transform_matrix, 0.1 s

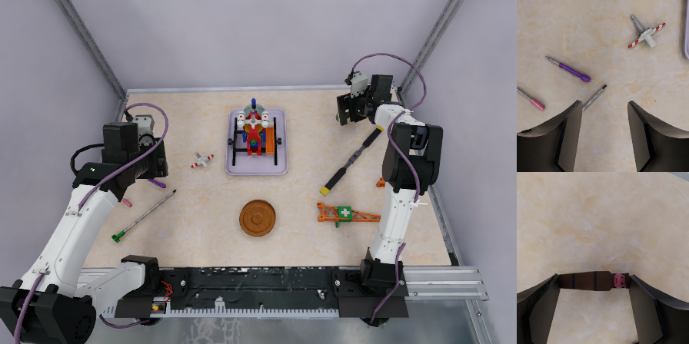R 578 -320 60, 72 29 -63, 40 -92 3, 73. L 289 288 186, 71 2 -71, 2 -100 -1, 49. Camera -114 -18 855, 49 2 -87, 0 -100 -2
right matrix: 0.570 0.395 0.720 0.578 0.272 -0.918 0.288 -0.320 0.775 0.032 -0.631 0.060; gripper: 0.073
left matrix: 0.705 0.017 0.709 0.289 0.006 -1.000 0.017 0.288 0.709 -0.007 -0.705 0.186; gripper: 0.049

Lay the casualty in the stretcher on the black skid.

right matrix: 0.495 0.574 0.652 0.562 0.388 -0.818 0.426 -0.284 0.778 0.042 -0.627 0.083; gripper: 0.032
left matrix: 0.706 0.007 0.708 0.288 0.003 -1.000 0.008 0.286 0.708 -0.003 -0.706 0.186
